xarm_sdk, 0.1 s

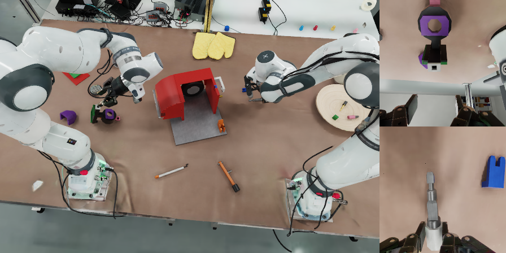R 441 -331 56, 6 -28 -96, 99 16 1, 24. L 259 477 217, -25 81 -53, -96 -29 1, 56. Camera -283 28 1110, 44 3 -90, 9 -100 1
right.set_servo_cartesian([441.4, -331.0, 56.3, 179.2, 16.5, 98.7])
right.set_gripper_position(242)
left.set_servo_cartesian([259.0, 477.3, 216.9, 179.3, 58.0, -73.8])
left.set_gripper_position(561)

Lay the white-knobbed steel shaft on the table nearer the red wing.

right.set_servo_cartesian([447.5, -317.4, 28.5, 180.0, 14.9, 100.9])
right.set_gripper_position(2)
left.set_servo_cartesian([262.0, 480.9, 212.8, 179.4, 58.0, -75.8])
